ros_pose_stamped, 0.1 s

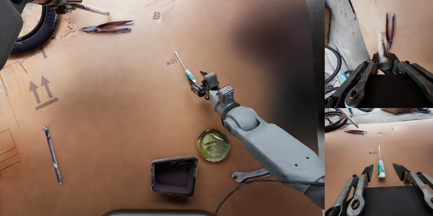R 580 -151 64, 74 38 -56, 45 -89 0, 59. L 784 307 238, 49 -3 -87, -87 -9 -48, 23. Camera 294 -9 842, 18 0 -98, 0 -100 0
right_pose: {position: {x: 0.5799, y: -0.1512, z: 0.0642}, orientation: {x: -0.859, y: -0.206, z: -0.455, w: 0.111}}
right_gripper: {position: 0.0594}
left_pose: {position: {x: 0.7842, y: 0.3069, z: 0.2384}, orientation: {x: -0.711, y: 0.656, z: -0.197, w: 0.158}}
left_gripper: {position: 0.0231}

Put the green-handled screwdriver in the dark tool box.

right_pose: {position: {x: 0.5886, y: -0.1414, z: 0.0469}, orientation: {x: -0.856, y: -0.214, z: -0.457, w: 0.115}}
right_gripper: {position: 0.0605}
left_pose: {position: {x: 0.7842, y: 0.3066, z: 0.2385}, orientation: {x: -0.711, y: 0.656, z: -0.197, w: 0.157}}
left_gripper: {position: 0.0000}
